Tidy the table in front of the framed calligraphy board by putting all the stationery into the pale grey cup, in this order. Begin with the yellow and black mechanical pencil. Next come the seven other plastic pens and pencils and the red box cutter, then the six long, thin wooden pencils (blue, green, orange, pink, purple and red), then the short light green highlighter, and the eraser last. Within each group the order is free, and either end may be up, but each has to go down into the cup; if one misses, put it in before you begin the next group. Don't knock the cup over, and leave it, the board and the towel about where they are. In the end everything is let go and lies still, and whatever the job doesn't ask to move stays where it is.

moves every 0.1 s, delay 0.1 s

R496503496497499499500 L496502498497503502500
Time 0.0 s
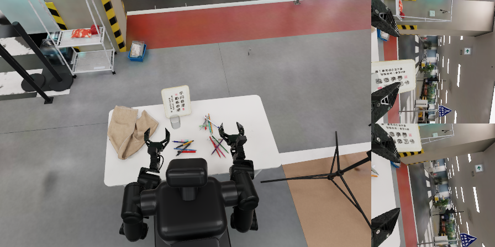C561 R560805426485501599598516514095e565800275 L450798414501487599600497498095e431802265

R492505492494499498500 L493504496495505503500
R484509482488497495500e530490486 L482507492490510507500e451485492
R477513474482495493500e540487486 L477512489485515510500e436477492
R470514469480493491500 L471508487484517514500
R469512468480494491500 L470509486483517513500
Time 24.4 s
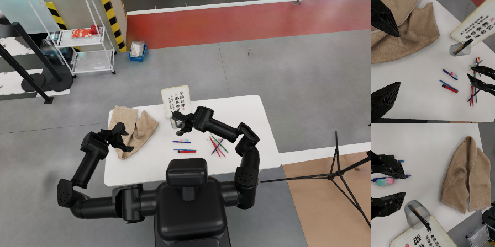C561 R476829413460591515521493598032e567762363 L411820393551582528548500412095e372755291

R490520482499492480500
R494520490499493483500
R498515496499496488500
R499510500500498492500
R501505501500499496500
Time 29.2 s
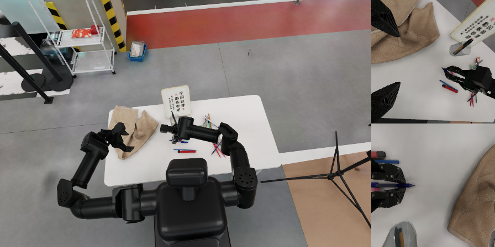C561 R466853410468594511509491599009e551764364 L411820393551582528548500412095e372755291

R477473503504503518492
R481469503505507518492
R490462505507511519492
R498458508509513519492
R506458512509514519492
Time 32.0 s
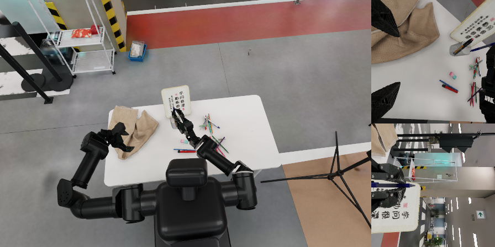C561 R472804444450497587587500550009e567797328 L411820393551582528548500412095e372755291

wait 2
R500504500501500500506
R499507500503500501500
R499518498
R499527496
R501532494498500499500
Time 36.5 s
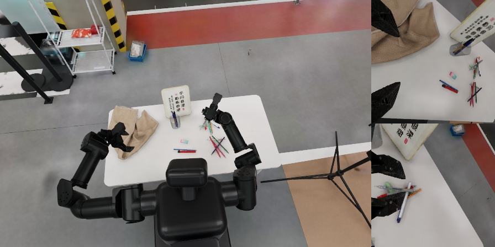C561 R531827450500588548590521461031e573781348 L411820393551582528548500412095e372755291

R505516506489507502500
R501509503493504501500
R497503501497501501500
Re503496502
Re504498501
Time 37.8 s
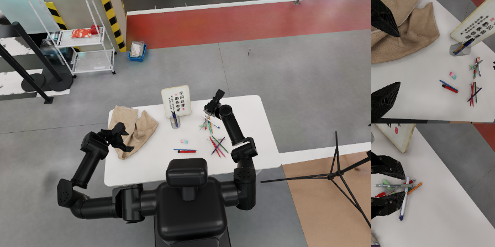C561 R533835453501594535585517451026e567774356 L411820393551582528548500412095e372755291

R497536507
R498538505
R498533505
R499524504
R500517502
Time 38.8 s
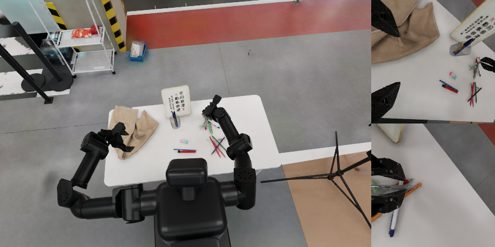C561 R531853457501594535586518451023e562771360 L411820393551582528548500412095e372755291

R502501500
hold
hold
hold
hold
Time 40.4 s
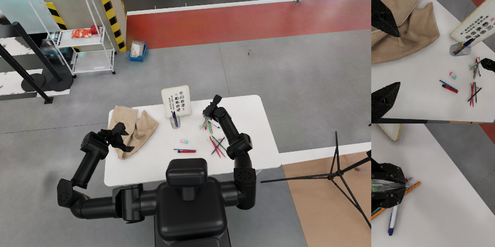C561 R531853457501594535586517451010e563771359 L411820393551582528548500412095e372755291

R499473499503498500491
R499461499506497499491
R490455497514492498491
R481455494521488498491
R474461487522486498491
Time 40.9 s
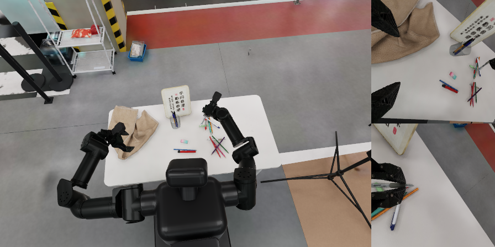C561 R529836456500588547589522460010e571776354 L411820393551582528548500412095e372755291

R470465484522486498491
R465467483522486497491
R463468482522486497491
R461470482522486498491
R461471482522486498491
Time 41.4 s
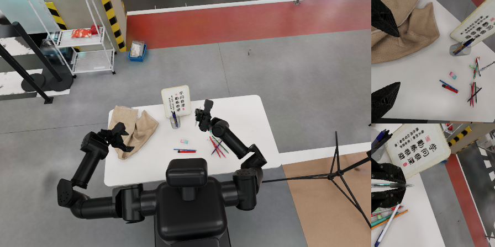C561 R513817450488562578596526493010e581784342 L411820393551582528548500412095e372755291

R459474482521486497491
R457475482521487497491
R455476483521486498491
R454479484521486498491
R454483489521487497491e486510494
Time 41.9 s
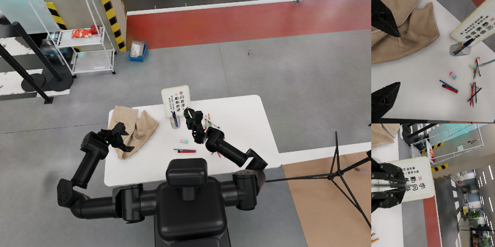C561 R492801444470528591595518526010e583787337 L411820393551582528548500412095e372755291

R450489493521487497491e479511497
R458501501517489498491
R467511508514490498491
R482512510510494498491
R491511508506496499491
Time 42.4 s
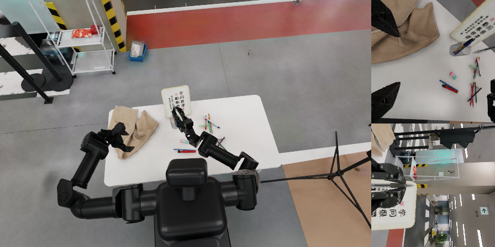C561 R472799444452499588588501548010e574790337 L411820393551582528548500412095e372755291

R495504504503498500491
R499502502
R498498499
hold
hold
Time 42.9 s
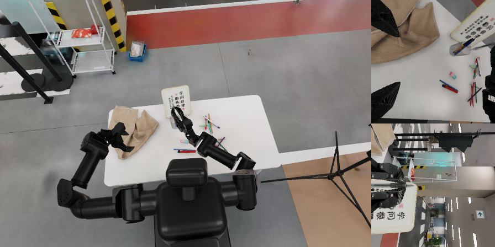C561 R471801445451497587587500549010e571791337 L411820393551582528548500412095e372755291

hold
R499503499500500500506
R500507498
R501517497
R502526496
R501532495498500499500
R502533495497500498500
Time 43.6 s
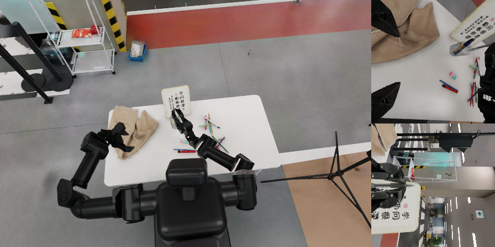C561 R472807444451496587587500549010e570792336 L411820393551582528548500412095e372755291

R501530496497499498500
R501528497497499498500
R500526499497500498500
R498524501497500498500
R498520501
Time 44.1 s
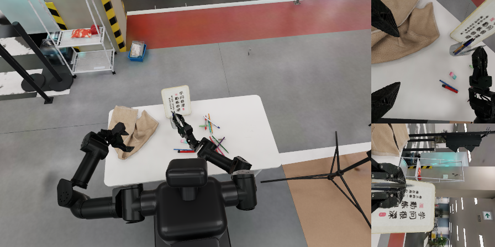C561 R472820444451502587587499549010e567794334 L411820393551582528548500412095e372755291

R499517501498500499500
R499512501
R499508500
R499503500
hold
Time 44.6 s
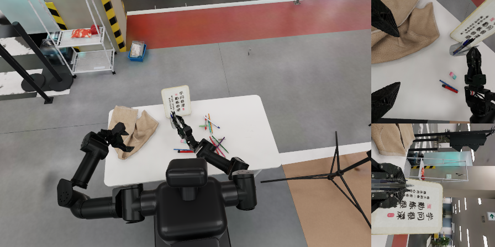C561 R472827444451505587587499549010e563794334 L411820393551582528548500412095e372755291

hold
hold
R500501500499500500522
R500501500499500500522
R502496496500500500518
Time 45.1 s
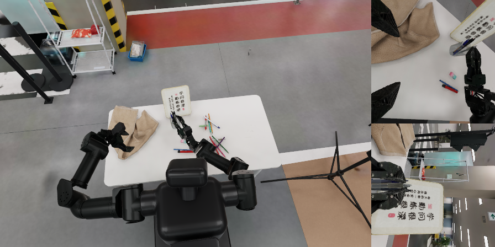C561 R471827444451505587587499549025e565794333 L411820393551582528548500412095e372755291

R505493492500500500507
R511485481
R516479473
R534483476495497495500
R550492481490494490500
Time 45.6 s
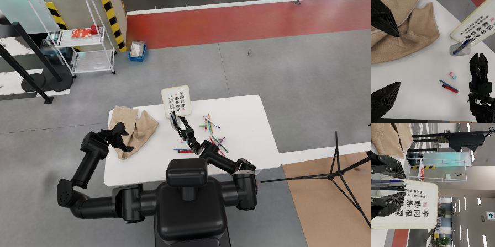C561 R476820436450507586587499550031e576792331 L411820393551582528548500412095e372755291

R562494491490494488500
R562498495490494488500
R563501499490494488500
R564502501491494487500
R564504503491494487500
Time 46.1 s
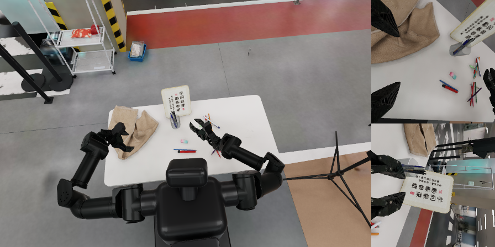C561 R508822431444537574578493562031e606774329 L411820393551582528548500412095e372755291

R563506503490494487500
R563508504490495487500
R563510505490495488500e516475496
R562516507490495488500e509483499
R561520508490496488500
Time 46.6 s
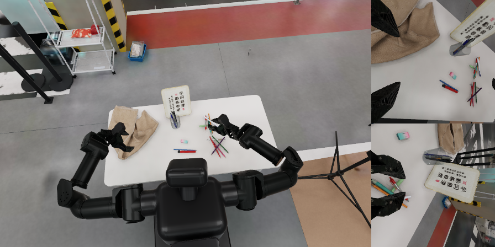C561 R538828432447562558568491573031e617759329 L411820393551582528548500412095e372755291

R547524508491496489500
R534527508492497491500
R514523505494498495500
R505516504497499497500
R500508502
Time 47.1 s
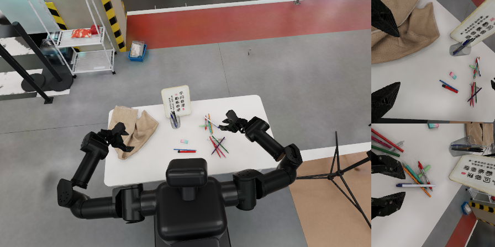C561 R552839435453575547562491578031e616758332 L411820393551582528548500412095e372755291

R500503500
hold
hold
R499506501499500499489
R497511503499500499489
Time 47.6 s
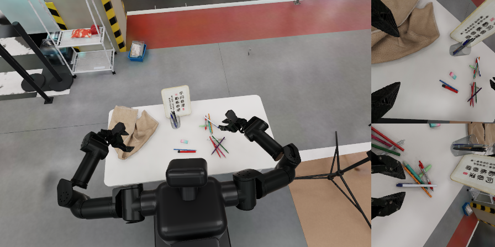C561 R552840435453575547562491578030e614759334 L411820393551582528548500412095e372755291

R491523508500500500491
R487531513
R486534511
R487530511
R491522508
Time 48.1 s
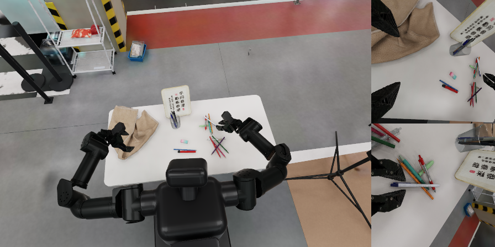C561 R547854441454575547562490578020e606766338 L411820393551582528548500412095e372755291

R493515505
R497509504
R498506502
R499502501
hold
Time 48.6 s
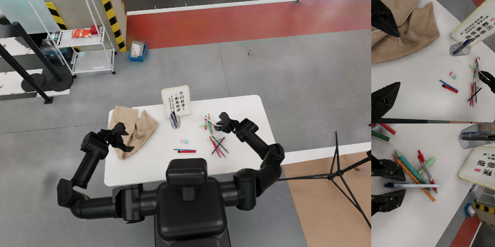C561 R545858442453575546562491578020e602770341 L411820393551582528548500412095e372755291

hold
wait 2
R500501500499500500480
R500501500499500500480
R500500500500500500486
R501500499500500500491
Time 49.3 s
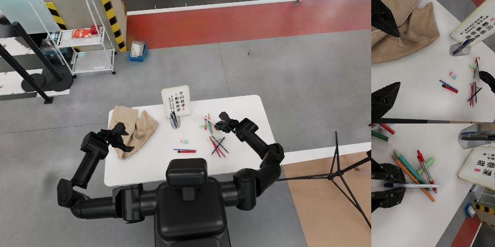C561 R545858443453575546562491578009e601770341 L411820393551582528548500412095e372755291

R500501499500500500491
R500500500500500500491
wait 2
R500494499
R501488498
R502473499503498498491
R503463499505495496491
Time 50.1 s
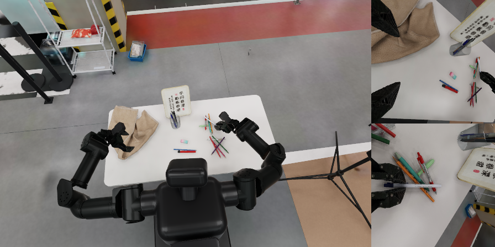C561 R545855441454576546562491578009e603768340 L411820393551582528548500412095e372755291

R495459500510489492491
R488463500514484487491
R479467497515481485491
R476469496515481485491
R473471496515481485491
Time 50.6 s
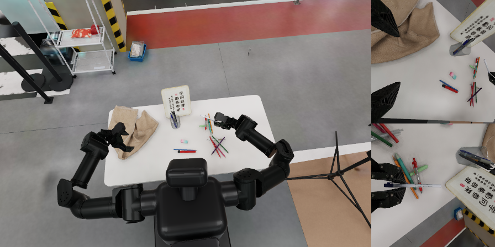C561 R541838441457575551537463585009e610760339 L411820393551582528548500412095e372755291

R472473495514481485491
R471475495514482485491
R471475496514482484491
R469477495513482484491
R467476495513482484491e492498511
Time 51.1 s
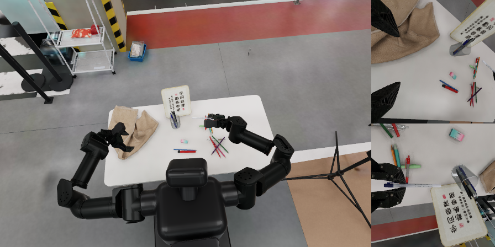C561 R526824439462572558490435575009e609756344 L411820393551582528548500412095e372755291

R468478495513482483491e490498512
R466479495513482483491
R467479495512482482491
R466479495512482482491
R466479497512483482491
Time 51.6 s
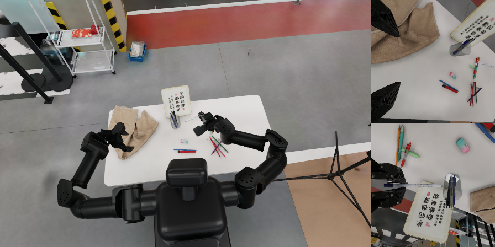C561 R511814438467570563447431549009e602752351 L411820393551582528548500412095e372755291

R466481497512483482491
R465481498512482481491
R467482500512483480491
R467482502512484480491
R466483502511484480491
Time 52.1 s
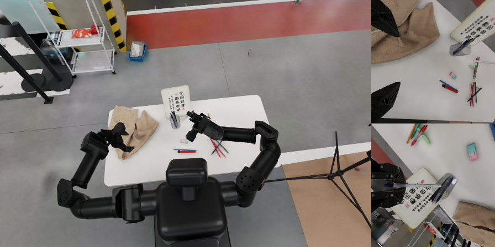C561 R495806436471567568416448515009e592746361 L411820393551582528548500412095e372755291

R465484503511484480491
R465485506511484480491e467485517
R466490509511484479491e463486516
R466493512510485479491
R472499513509487482491
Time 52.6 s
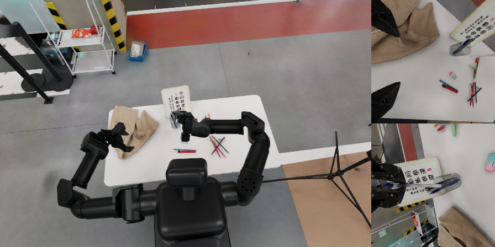C561 R479801438474565572403479484009e578739369 L411820393551582528548500412095e372755291

R479503515508489485491
R489506512505493489491
R494503509503496493491
R498501505502498497491
R499500502
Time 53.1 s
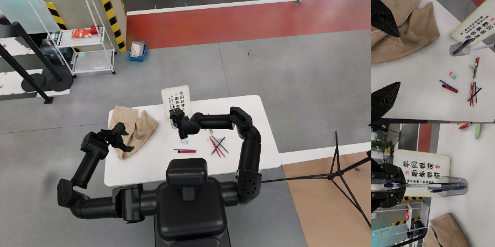C561 R472803443477563574405501469009e565734372 L411820393551582528548500412095e372755291

hold
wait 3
R501503500499501500506
R502507499497501499500
R502516497497500499500
R502521496498500499500
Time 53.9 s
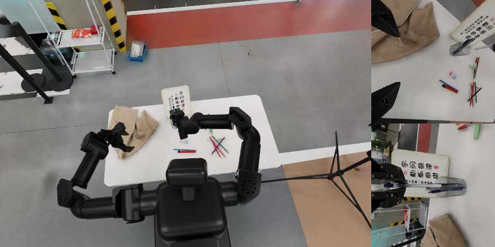C561 R472806443477564573405502469010e564735372 L411820393551582528548500412095e372755291

R505527493
R505527491498500499500
R504529493
R502529497
R501530500497500498500
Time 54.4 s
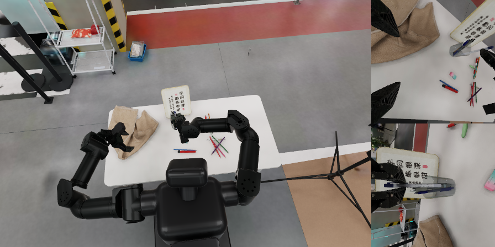C561 R474819441478566572405502469010e563741371 L411820393551582528548500412095e372755291

R499530501496500498500
R497521505494500497500e486511499
R497517506493500495500e483507499
R496505507495501498500
R496502504496501499500
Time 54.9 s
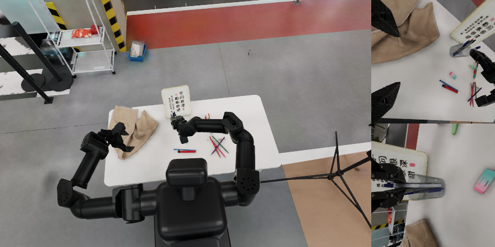C561 R473829442482573565405505468010e558745371 L411820393551582528548500412095e372755291

R499501502
R499498502
hold
hold
R500499501500500500522
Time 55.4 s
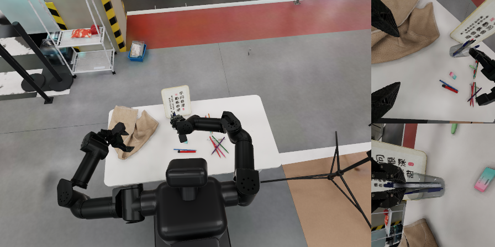C561 R472829443483575564405504469010e555744371 L411820393551582528548500412095e372755291

R500499501500500500522
R500494498500500500518
R501488495500500500508
R503475489
R505465485
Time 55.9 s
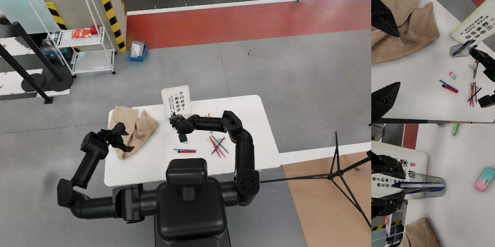C561 R473826441483575563405505469031e558743371 L411820393551582528548500412095e372755291

R526469485497504501500
R548480487494508502500e549497494
R564494493493511503500e555504488
R564504493492511504500
R566512495492511502500
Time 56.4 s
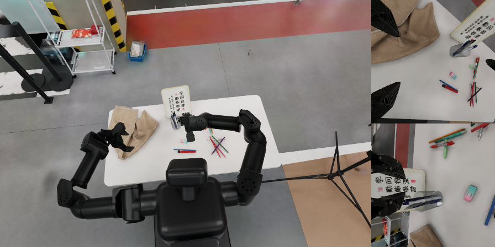C561 R491816435487580559402499480032e576739369 L411820393551582528548500412095e372755291

R565514496492511502500
R562521497492510503500
R561526498492510503500
R548532498493510502500
R535535501494509501500e509517490
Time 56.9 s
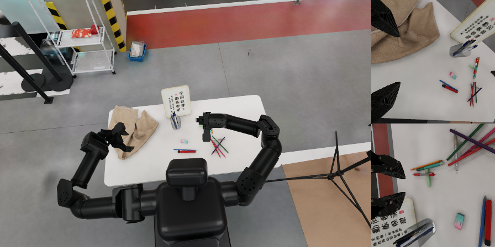C561 R521825434492587549400492498032e594741361 L411820393551582528548500412095e372755291

R517529500496505500500e501516496
R508520501497503500500
R501509500
R501504499
R500502499
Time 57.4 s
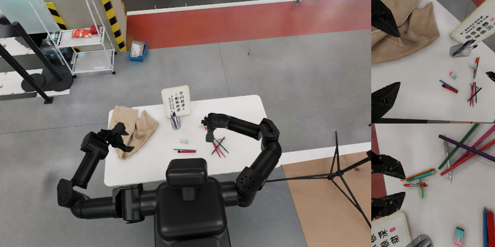C561 R528835435495589545400492505032e595745359 L411820393551582528548500412095e372755291

hold
hold
R500507500500500500483
R499512502500500500483
R499525506501501500487
R498535509501501500495
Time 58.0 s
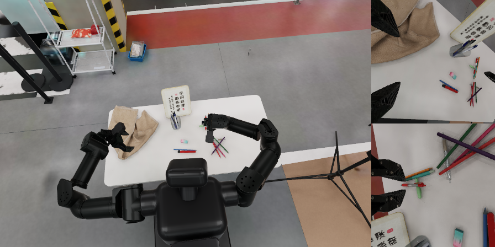C561 R528839435495589545401491505018e594747360 L411820393551582528548500412095e372755291

R499539507
R498535508
R499525506
R499518504
R500510503
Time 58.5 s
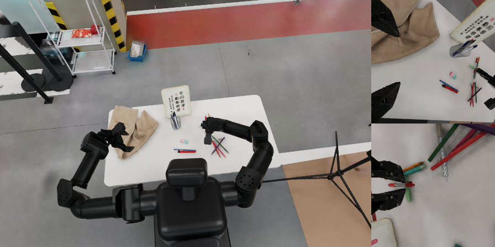C561 R527855439495589545401491506016e587754361 L411820393551582528548500412095e372755291

R500506502
R501502502
R501501501
hold
hold
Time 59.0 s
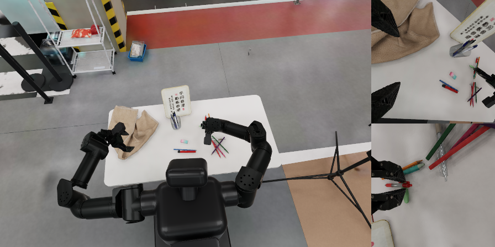C561 R527856439495589545401491506016e585755362 L411820393551582528548500412095e372755291

R500500501501500500484
R500499501501500500484
R500500499500500500490
R500500500500500500491
R500500500500500500491
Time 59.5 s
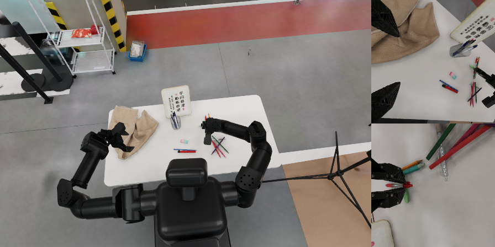C561 R526856440495589545401491506009e586754361 L411820393551582528548500412095e372755291

R500500500500500500491
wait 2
R500494499
R500488499
R500474499499502502491
R500464499498504504491
R495461501494511509491
R490463501491517514491
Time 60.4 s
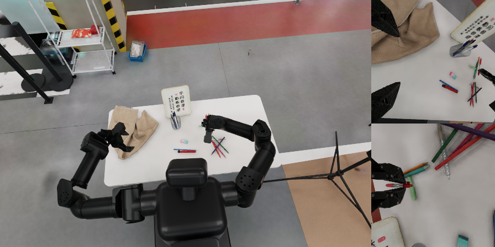C561 R526845437493591540402486515009e590751361 L411820393551582528548500412095e372755291

R485465502491519516491
R484467500490519515491
R480470498489519515491
R478471498490519516491
R476473497490518516491
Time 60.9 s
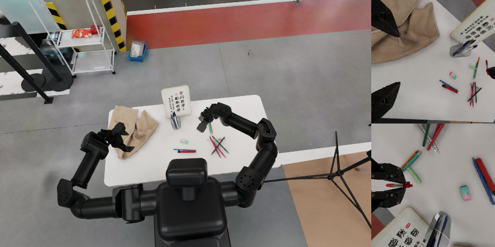C561 R518830437480594528418468548009e591749360 L411820393551582528548500412095e372755291

R476474496490518516491
R475475497490519515491e496511498
R473475496489518515491e494512499
R470476495489518517491
R471476497489518516491
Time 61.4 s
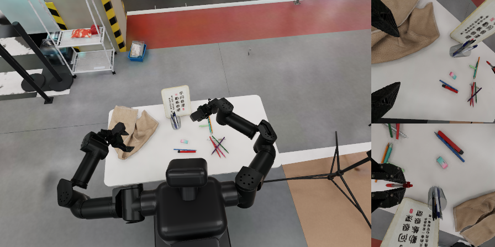C561 R505817435460590519455462581009e590753360 L411820393551582528548500412095e372755291

R470478497489518516491
R469477498490518516491
R468479498490519516491
R467479499490519516491
R466482500489518516491
